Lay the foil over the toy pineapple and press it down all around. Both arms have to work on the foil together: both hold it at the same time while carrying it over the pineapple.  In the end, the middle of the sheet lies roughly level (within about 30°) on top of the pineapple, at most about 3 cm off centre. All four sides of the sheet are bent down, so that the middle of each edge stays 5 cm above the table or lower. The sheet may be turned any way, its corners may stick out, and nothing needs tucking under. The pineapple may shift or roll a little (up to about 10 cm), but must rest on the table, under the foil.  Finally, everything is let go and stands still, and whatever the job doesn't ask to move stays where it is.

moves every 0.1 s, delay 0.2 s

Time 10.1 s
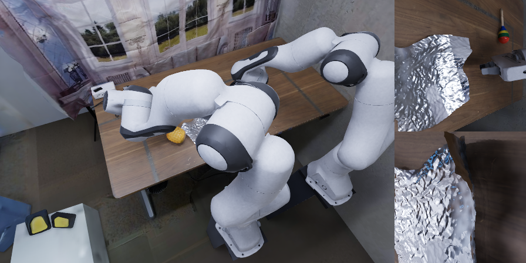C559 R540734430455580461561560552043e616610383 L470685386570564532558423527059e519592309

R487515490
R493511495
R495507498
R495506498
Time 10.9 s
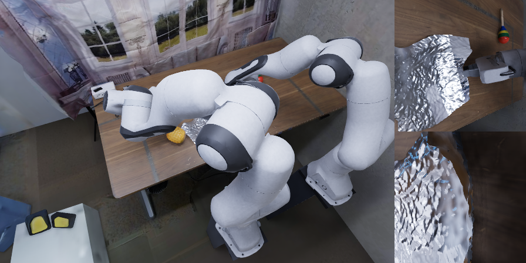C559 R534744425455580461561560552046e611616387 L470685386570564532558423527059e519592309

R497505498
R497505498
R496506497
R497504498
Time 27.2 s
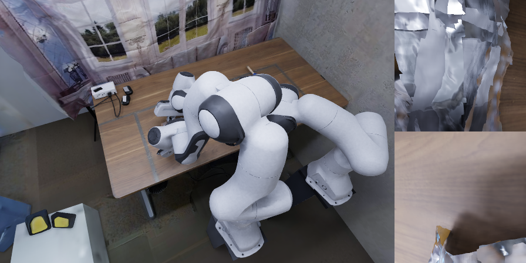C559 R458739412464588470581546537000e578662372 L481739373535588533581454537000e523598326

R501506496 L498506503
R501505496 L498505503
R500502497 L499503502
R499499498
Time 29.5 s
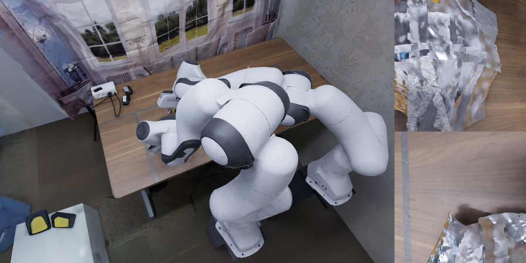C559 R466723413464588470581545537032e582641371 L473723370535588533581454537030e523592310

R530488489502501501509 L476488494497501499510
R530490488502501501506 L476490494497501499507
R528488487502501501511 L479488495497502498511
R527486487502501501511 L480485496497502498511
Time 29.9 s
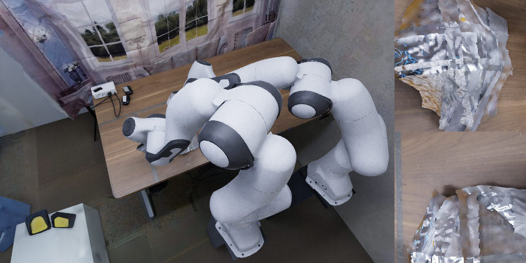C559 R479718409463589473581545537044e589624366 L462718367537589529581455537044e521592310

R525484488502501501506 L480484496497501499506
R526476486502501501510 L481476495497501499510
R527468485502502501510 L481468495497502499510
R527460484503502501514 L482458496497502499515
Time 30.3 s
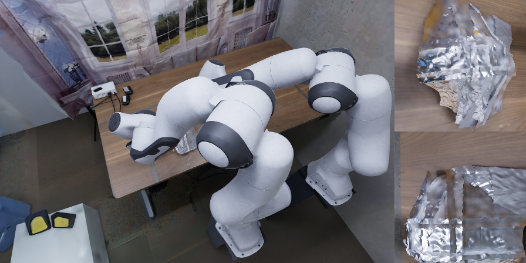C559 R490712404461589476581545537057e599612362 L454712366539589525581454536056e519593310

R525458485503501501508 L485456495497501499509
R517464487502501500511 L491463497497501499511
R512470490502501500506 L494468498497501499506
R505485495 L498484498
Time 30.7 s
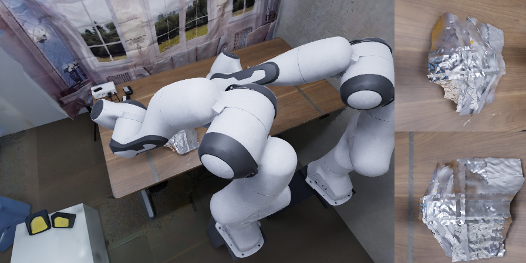C559 R500695398459589479581546536074e612600356 L447696365540589521582455536073e519591305

R501497498 L500495498
R499504501 L501503498
R498501501
R498498500
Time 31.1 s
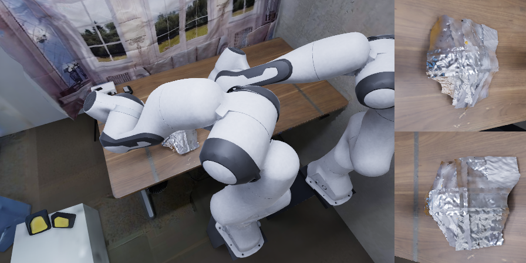C559 R503690396459589481581545536078e617596353 L446689364541589519581455536076e520591303

hold
hold
hold
R498514505500500500479 L497512507501500499479
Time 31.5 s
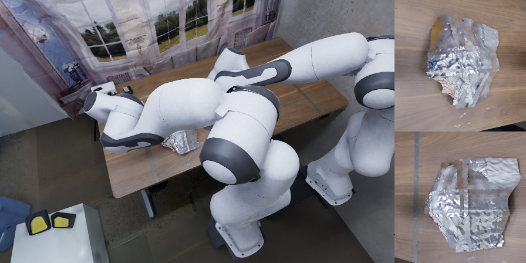C559 R502690396459589481581545537078e617597354 L446690364541589519581455536076e519591304

R495528510499500501479 L494523515501500499479
R495524509499500501493 L494521513500500499491
R494522508500499502484 L495519513500500499484
R494521506500499502473 L495517512501500499475
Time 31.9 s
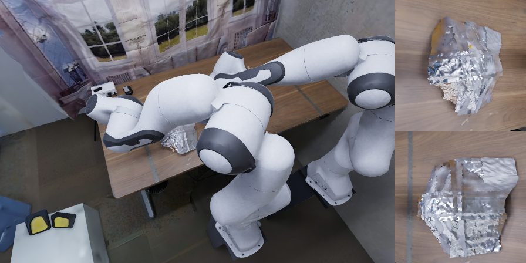C559 R502697398459589481582545536052e613599355 L444696367542589519581454536050e518593309

R494533510500500502487 L494527513501500499487
R493537511500500501490 L495530516500500499490
R492531508499500502483 L496527514501500499483
R494529506499500502492 L495524510501500499492
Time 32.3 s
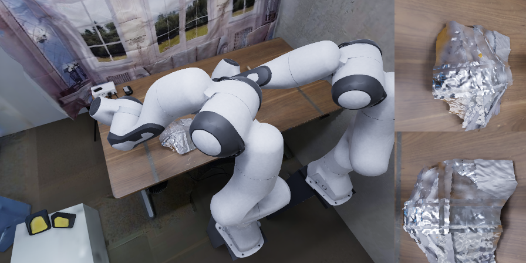C559 R500709402458589480581546537025e607604359 L443705372543588519580453536024e514598320

R495533506 L497525509
R495534504500500501494 L499526508501500499495
R494531504500500501494 L499525507501499499494
R495531503 L500525505501499500496
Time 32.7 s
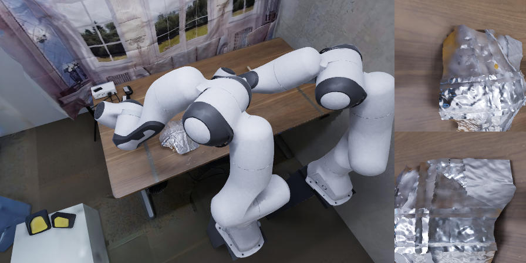C559 R498722404457588479580547537007e600611363 L441716377544588520580452536007e510603328

R495532501 L502523504
R495531500 L503520503
R492530499 L504522503
R490529498 L506524503
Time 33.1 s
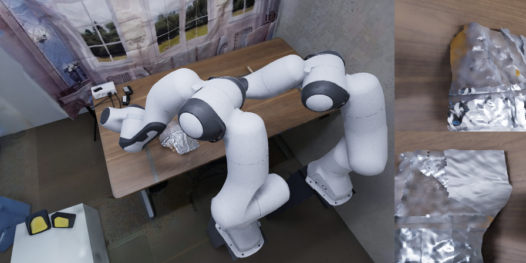C559 R497736404457588479580548537001e594619367 L442727378544587520580451536000e508608333

R493519498 L505517503
R488511497 L506516503
R482503494 L506518504
R484505494 L510524505
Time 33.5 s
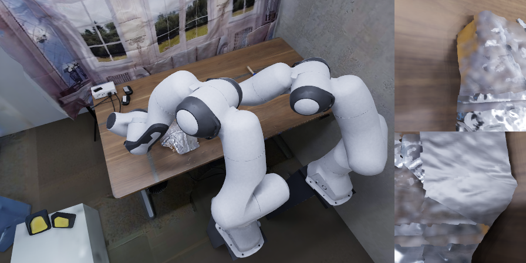C559 R494746403457588479580548537001e589627369 L444735379544587520580451536000e506612337

R492507497 L511523506
R498502502 L511514506
R498500502 L512511505
R499501500 L511510505
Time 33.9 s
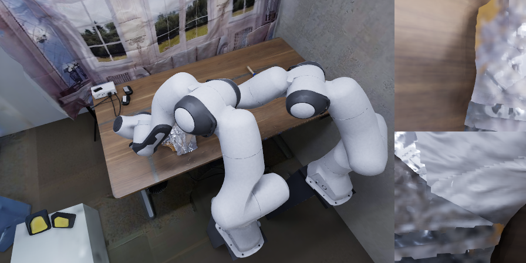C559 R489748401457588479580548537001e587630369 L448744381544587520580451536000e505615340

L509508505
L504503503
hold
R506490503 L494490497
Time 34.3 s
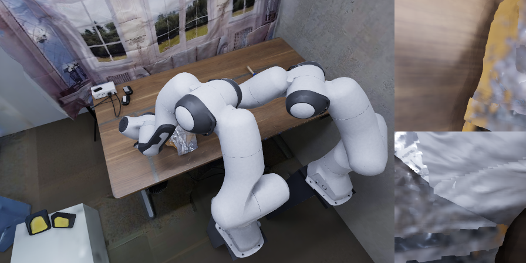C559 R489748401457588479580548537001e587629369 L452747383544587520580451536000e506616341

R513480506 L487480494
R518465507500500500505 L483465491500500499514
R518458506500500500505 L484458491499500499505
R514455502500500499509 L489454491499500500507
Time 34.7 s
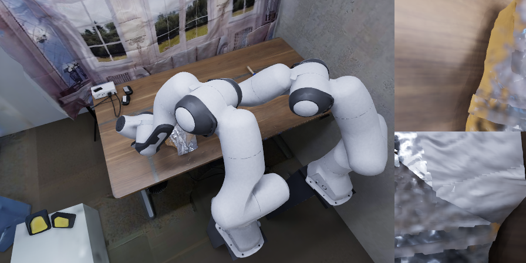C559 R492743403456588480580548536001e590625368 L448742382544587521580451536001e506614339

R511454498500500499509 L493454490
R510454495500500499519 L497454486499501500521
R510454493500500499514 L499454484499501500516
R511455492500500498526 L501454482499500501528
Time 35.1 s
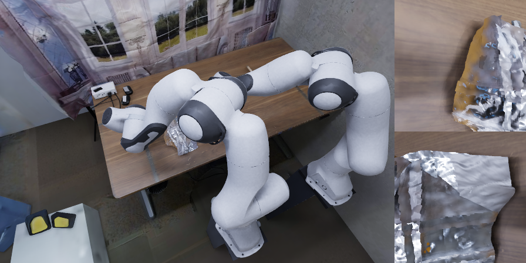C559 R496723404456588480580548536012e599613365 L443723378544587521580452536009e509605329

R510454491501500498518 L503455481499500501518
R510455488501500498532 L506456480499500501533
R510457487500500499520 L507457480499500501521
R508465489500500499526 L508465483499500501526
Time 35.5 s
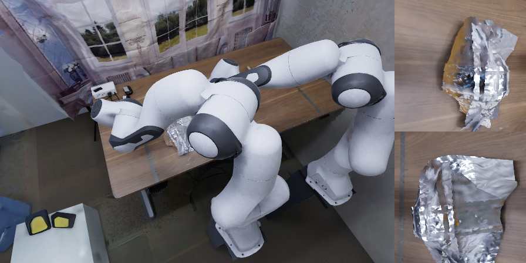C559 R499704400458588480580547537048e609603359 L443703371543588520581453536047e514596316

R507472492500500499513 L507473485499500501513
R504488496500500499508 L504488493498500501508
R502497498 L502497499
R502503501 L501502501
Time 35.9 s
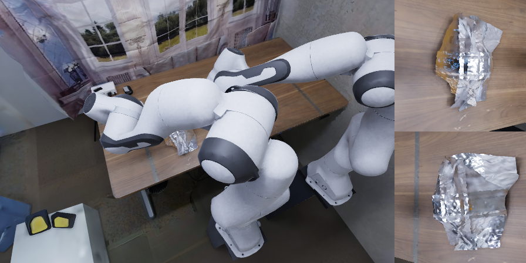C559 R502690396459589480581546537079e617597355 L445690364541589520581454536078e519591303

hold
hold
hold
hold
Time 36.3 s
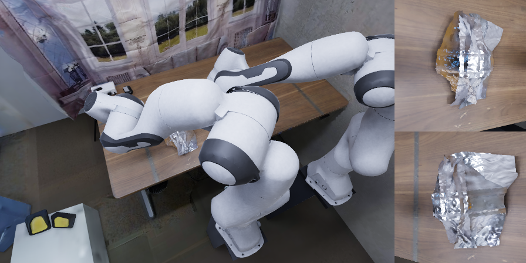C559 R502690396459589480581545537078e616597355 L446690364541589519582455536078e519591303

hold
R492506510500500500491 L504505501501500500490
R484513520499500499491 L507510501502499500490
R484514519 L506510502
R483513517498498499490 L507511502502499501489
R481511517498498500486 L509512503502499501487
R476516523 L512518502503499501500
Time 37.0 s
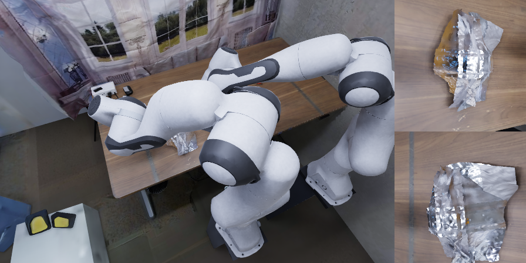C559 R497695403460589480582545537062e610602359 L448693364541589521581454537062e520591302

R485514516499500500506 L507511501502500501506
R484511511499499499484 L508512501502499501485
R480511512498499499484 L512515502502499501485
R473520520498499499500 L517523502502499502500
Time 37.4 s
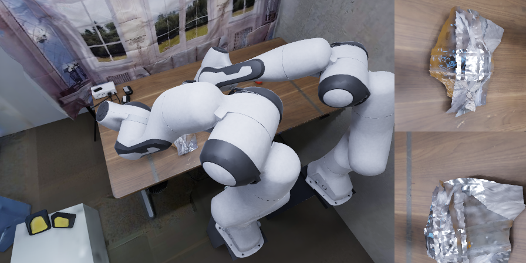C559 R490700410461589478581545537047e602609364 L451698365540589524581454536047e520590302

R483516514498499499505 L510515502501499502507
R483511506498499500484 L512515502502499501484
R478512505498499499484 L517521502503499501484
R472523509 L523530502503498501500
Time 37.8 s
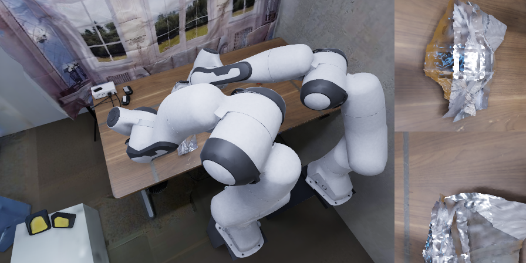C559 R483707415462589475581545537032e595619369 L456705366538589526581455537032e521590302

R472524507498499499493 L523529502502498502495
R474514502498499499487 L522526501502499501488
R476509500498499499500 L522525500502499501500
R476514499 L522527501502499501500
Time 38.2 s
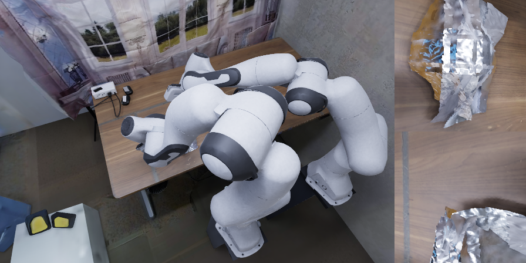C559 R472715417463589473581545537007e588631372 L466716366537588530581454537008e521591304

R477518498499499499500 L521528502
R480515497 L519526502501500501500
R483515497499500500491 L514527504501500501492
R486519496499500500491 L512530507501499501492
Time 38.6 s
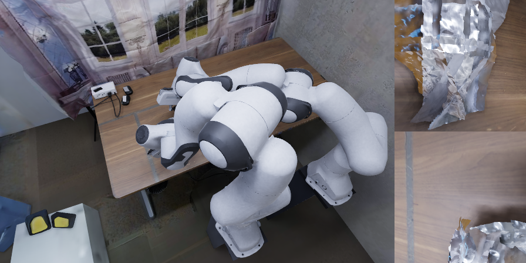C559 R463721415464589471581545538009e582644374 L475727366536588532581454537008e521592310

R490518495 L509527507
R492520495 L505525509
R495522495 L501523511
R498527496 L498520512
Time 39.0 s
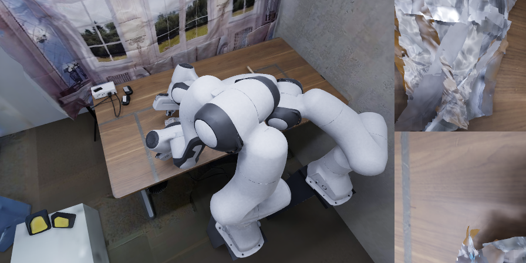C559 R458729413464589471581545538000e579656374 L480738369535588533581454537000e520596321

R500528497 L495514514
R502521496 L494503510
R503517494 L497501503
R503514493 L500502499
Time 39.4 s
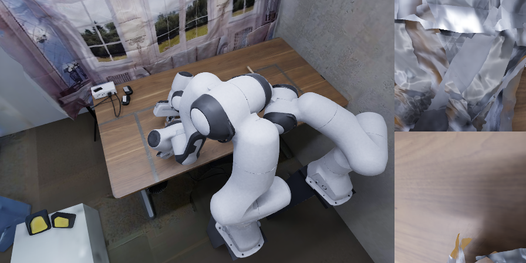C559 R458739411465589471581545538000e578662373 L479744374535588533581454537000e518601329

R503510493
R502504497
hold
R499488508499500500514 L502489493500501500514
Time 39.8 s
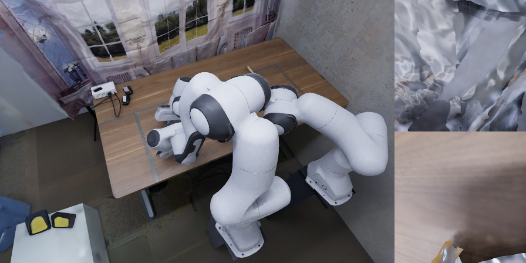C559 R458744408465589471581545538000e578662373 L479744374535588533581454537000e518601329

R497476516499500500505 L503477486500501500505
R502461520499500500507 L499460481500500500507
R508456518 L494453482
R522457510501501499519 L481454489499500500518
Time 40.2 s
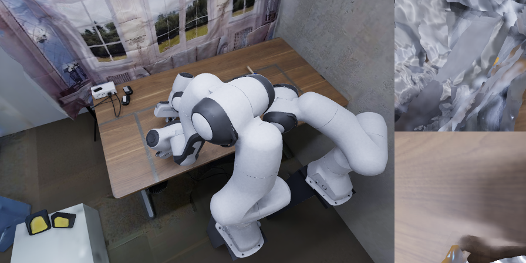C559 R458737412464588470581546537005e579660374 L479738371535588533581454536004e519598323

R533459505502501499514 L471457494498501499514
R543464502502501500523 L462461496496502498523
R544466501501501501515 L461463498496502498515
R542467495502502502523 L465463497496502498523
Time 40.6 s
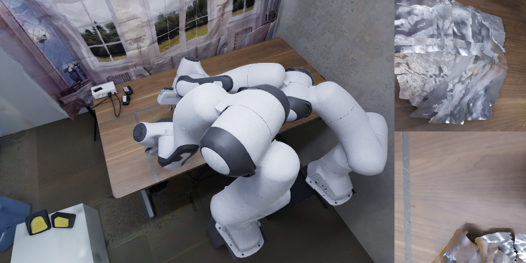C559 R467719417464589472581544537024e585640374 L470719367535588532581454536023e522591305

R539465488502502502513 L470463497496502498514
R538467477502501501520 L475465496496503498521
R538470474502501501511 L477468496496502498512
R532478474502502501517 L484477497496502498518
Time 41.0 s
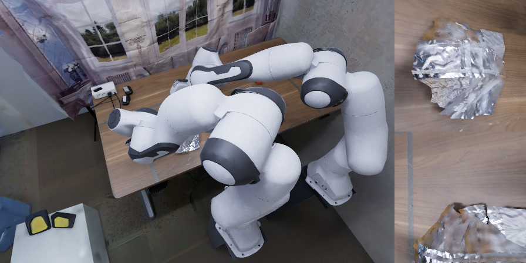C559 R484703414462589476581545537054e598616369 L455704366538589527581454536052e521590302

R524485477502501501510 L488484498497502499510
R516491482502501500506 L493490499498501499507
R513493487 L494491498
R509495492 L496494498
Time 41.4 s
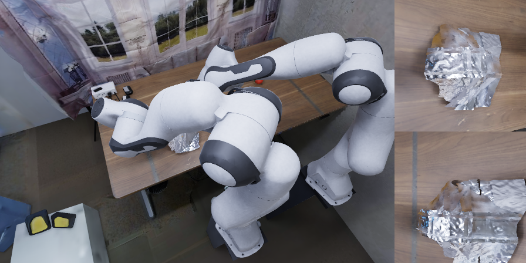C559 R495694404460589479581545537073e610603361 L449694365540589522581454536072e520590302

R507495493500500500506 L497496498498501500506
R506497493500501501506 L498496499498501500506
R506497492 L498495500499500500505
R505497493 L498496500
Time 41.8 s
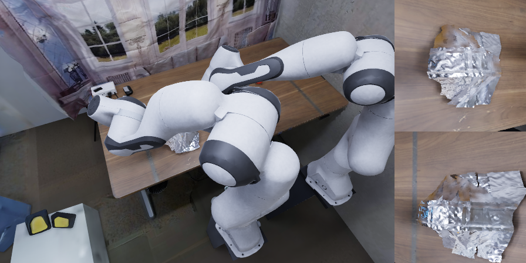C559 R499692401460589479581545537076e614599358 L447692364541589521581454536075e520591302

R504497494 L499498498499500499500
R504497495501500500500 L499497498
R504497494 L498497499
R504498494 L498497500
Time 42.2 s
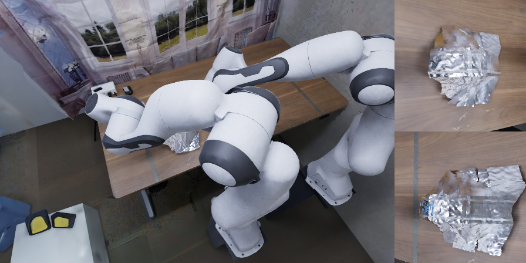C559 R501690398459589480581546537077e616598357 L446690364541589520581454536076e519591302

R503499497 L499499499
hold
hold
hold
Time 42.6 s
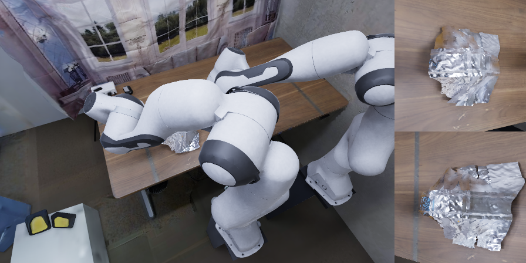C559 R502690396459589480581545537077e618596356 L446689364541589520581454536076e519591302

hold
R498514505500500500478 L497511507499501500478
R496528510500500501478 L493523515499501499478
R495526509500500501492 L493521516500500499491
R494523507500500501483 L494519514501500499483
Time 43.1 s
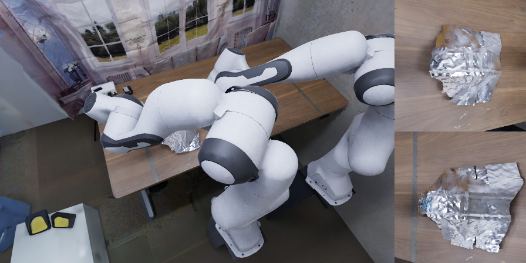C559 R503693397459589481581545537054e617597356 L445692365542589519581454536054e518591304

R494522506499500502473 L495517512502500500474
R495534510499500502487 L493526515501500499486
R495538511500500501490 L494531517500500499489
R494532507500500501483 L495526515500500499484
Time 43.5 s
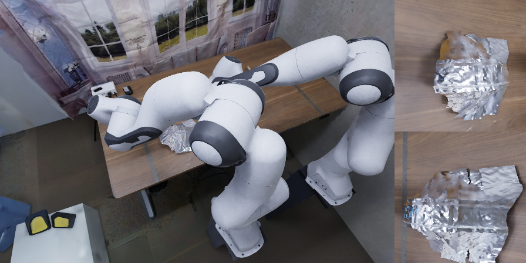C559 R501704401458589480581546537024e611602360 L443701371543588519581453536023e514595314

R494529505500500502493 L495522511501499500493
R496533506 L497523509
R496535505499500501491 L498525508501500500491
R496532503499500501491 L499524507500500500490
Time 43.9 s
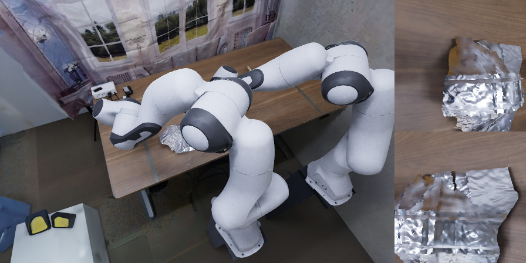C559 R500719404457588481580547537010e603609365 L441713376544588519580452536010e509601324

R496532502 L499522505
R496533500 L501521503
R496530499 L502517502
R492527498 L504520503
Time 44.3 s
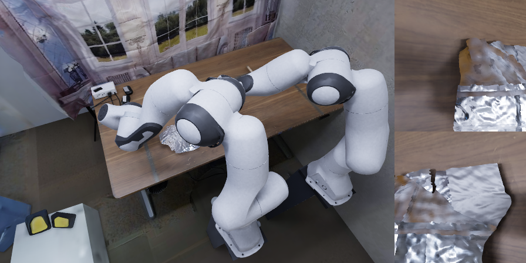C559 R499733405457588480580547536000e598616370 L441723378544588518580452537000e506606329

R489526497 L505524504
R481519493 L505528503
R477511491 L504526503
R481500493 L504521504
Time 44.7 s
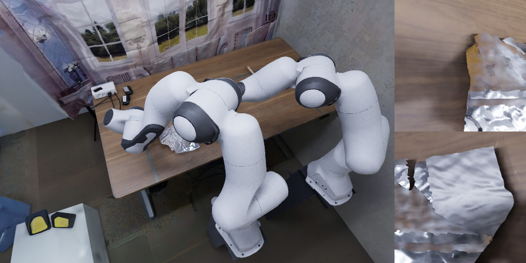C559 R496745403457588480580548536000e593624373 L443732379544588518580452537000e505609332

R490500497 L505520504
R497503501 L506520504
R497502500 L507518505
R498501499 L507513505
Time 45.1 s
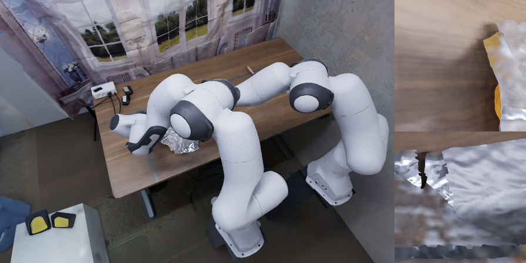C559 R490746401456588480580548536000e589628372 L445742380544588519580452536000e503613336

L507509504
L504504502
hold
R505490503 L493490498
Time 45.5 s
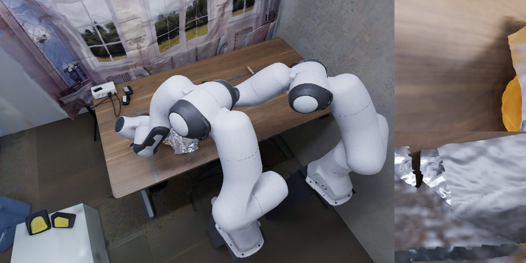C559 R490747401456588480580548536000e589628372 L448747381544588519580452536000e502616338

R512480506 L487480495
R517465507 L485465492
R517458505 L487458492
R513454501500500499514 L493454493500500500514
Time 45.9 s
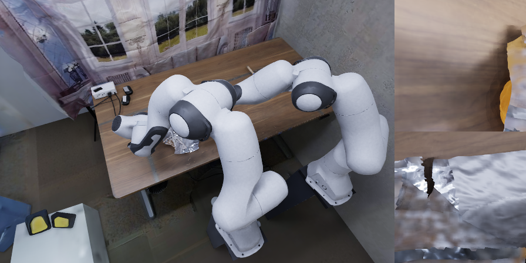C559 R492741403456588480580548536000e592624371 L445741380543588519580452536000e502613336

R511454498500500499509 L497454492500500500509
R510454495500500499521 L501454488499500500521
R510455494500500499509 L503454486499501500510
R510456492500499499527 L505455484499501501527
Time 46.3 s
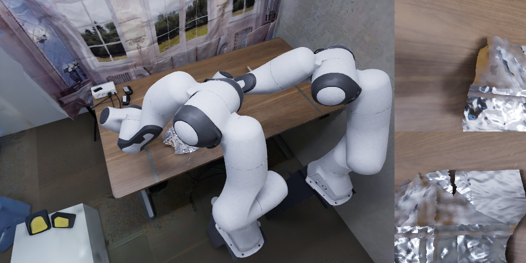C559 R497722403456588480580548536014e601612367 L441722377543588520580452536013e506605327

R510457490500499498519 L506457482499500501519
R510458489500500498532 L508458481499500501533
R509459488501500498520 L509459480500500501521
R507467489501500499526 L508466483500500501526
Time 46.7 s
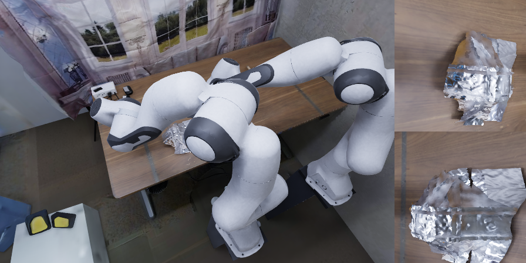C559 R500703400458588480580547537048e610602361 L443703371543588519581453536047e513596314

R507474491500500499513 L508473486499500501513
R504489496500500499508 L504489493499500500509
R503497499 L502498499
R501502500 L500503500
